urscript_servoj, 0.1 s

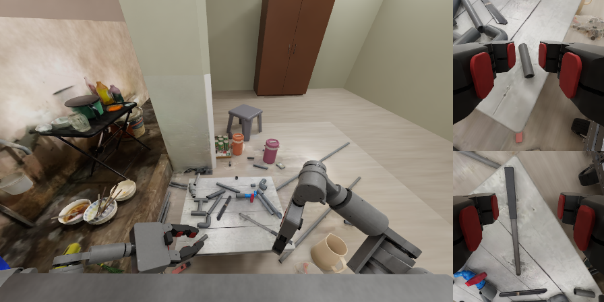R joints 139 -88 38 88 44 -114 2, 444 -252 64, -3 2 -100, -84 54 3, 106. L joints -81 -35 156 -122 11 22 -29, 440 146 54, 36 -65 -66, -89 -46 -3, 50. Torso joints 189. Base. Camera 134 1 847, 78 1 -63, 0 -100 -1
servoj([2.4210, -1.5289, 0.6595, 1.5272, 0.7637, -1.9933, 0.0412]) # right
rq_move(0) # right
servoj([-1.4162, -0.6152, 2.7166, -2.1266, 0.1873, 0.3754, -0.4992]) # left
rq_move(134) # left
set_torso([0.189])
set_base([0.000, 0.000, 0.0000])

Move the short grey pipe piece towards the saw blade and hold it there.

servoj([-1.3672, -0.6658, 2.6832, -2.0953, 0.2237, 0.3812, -0.4998]) # left
rq_move(147) # left
set_base([0.000, 0.000, 0.0001])
